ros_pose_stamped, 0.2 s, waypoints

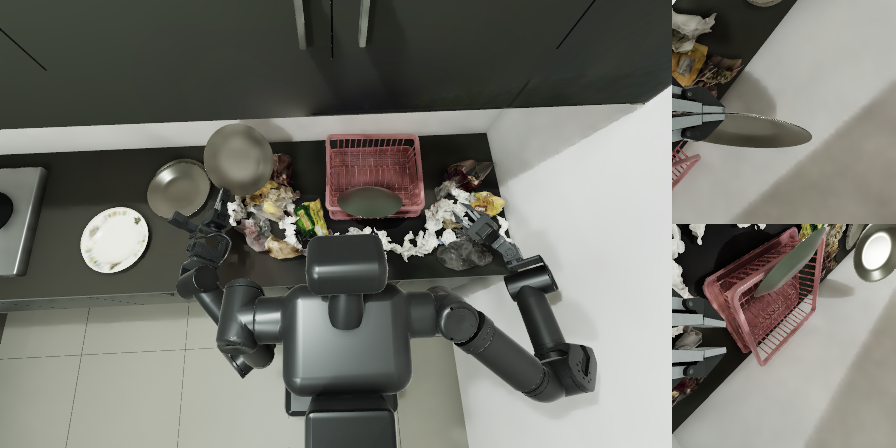R 335 -393 211, 80 49 -34, 59 -66 47, 22. L 411 374 220, 98 -17 -14, -2 -70 71, 2. Camera -28 18 1238, 30 -1 -95, -3 -100 0
right_pose: {position: {x: 0.3348, y: -0.3925, z: 0.2109}, orientation: {x: -0.706, y: -0.415, z: -0.574, w: 0.007}}
right_gripper: {position: 0.0220}
left_pose: {position: {x: 0.4112, y: 0.3744, z: 0.2200}, orientation: {x: 0.717, y: 0.233, z: 0.581, w: 0.307}}
left_gripper: {position: 0.0019}

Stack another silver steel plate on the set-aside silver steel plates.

right_pose: {position: {x: 0.3349, y: -0.3925, z: 0.2110}, orientation: {x: -0.708, y: -0.414, z: -0.572, w: 0.007}}
right_gripper: {position: 0.0218}
left_pose: {position: {x: 0.3822, y: 0.4824, z: 0.1744}, orientation: {x: 0.658, y: 0.446, z: 0.517, w: 0.318}}
left_gripper: {position: 0.0000}
